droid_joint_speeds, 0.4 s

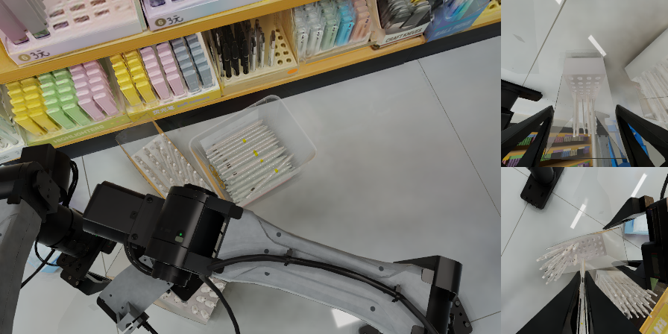R joints 55 117 120 -81 -14 -66, 219 101 201, -7 31 -95, 86 51 11, 8. L joints -7 108 87 -87 22 -50, 270 176 125, -33 -34 -88, 72 -70 0, 87. Camera 150 -3 792, 30 -10 -95, -30 -95 0

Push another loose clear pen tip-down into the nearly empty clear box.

[0.03, 0.04, -0.04, 0.04, 0.00, 0.01, 1.00, 0.00, 0.00, 0.00, 0.00, 0.00, 0.00, 0.26]
